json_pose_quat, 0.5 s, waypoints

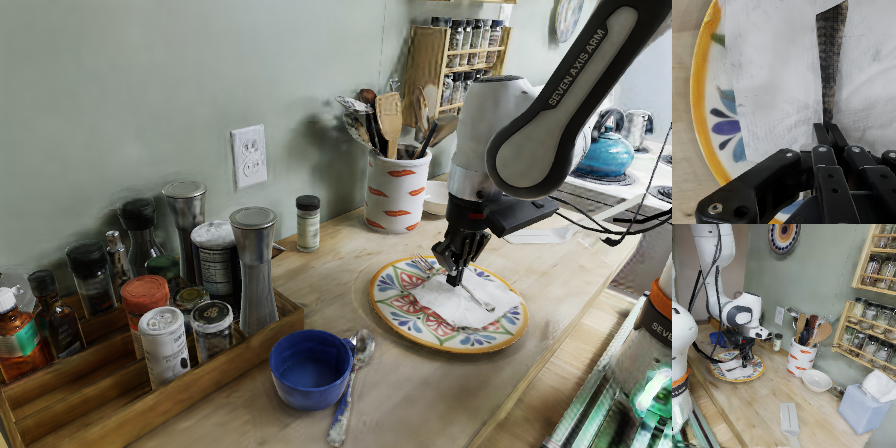R 316 59 32, 1 1 -100, 16 99 1, 6. Camera 29 666 463, 62 -64 -46, -70 -71 4
{"arm": {"position": [0.316, 0.059, 0.032], "rotation": [0.004, 0.080, 0.997, 0.006], "gripper": 0.006}}

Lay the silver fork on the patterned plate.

{"arm": {"rotation": [0.004, 0.079, 0.997, 0.006], "gripper": 0.049}}
